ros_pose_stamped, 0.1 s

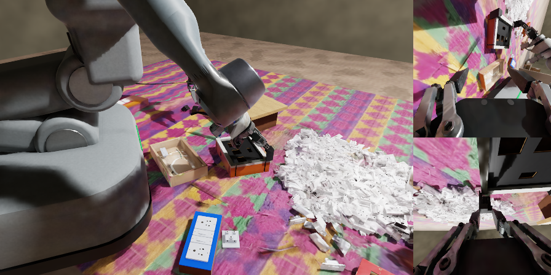R 492 -59 107, 70 -5 -71, 7 100 1, 28. L 337 333 170, 1 -71 -70, -1 -70 71, 85. Camera -5 -793 663, 28 81 -51, 95 -32 0
right_pose: {position: {x: 0.4918, y: -0.0589, z: 0.1066}, orientation: {x: 0.036, y: 0.925, z: -0.012, w: 0.378}}
right_gripper: {position: 0.0283}
left_pose: {position: {x: 0.3373, y: 0.3333, z: 0.1696}, orientation: {x: 0.923, y: -0.004, z: 0.008, w: 0.386}}
left_gripper: {position: 0.0847}

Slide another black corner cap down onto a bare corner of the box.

right_pose: {position: {x: 0.4881, y: -0.0556, z: 0.1014}, orientation: {x: 0.035, y: 0.925, z: -0.012, w: 0.378}}
right_gripper: {position: 0.0001}
left_pose: {position: {x: 0.3370, y: 0.3333, z: 0.1694}, orientation: {x: 0.923, y: -0.004, z: 0.009, w: 0.385}}
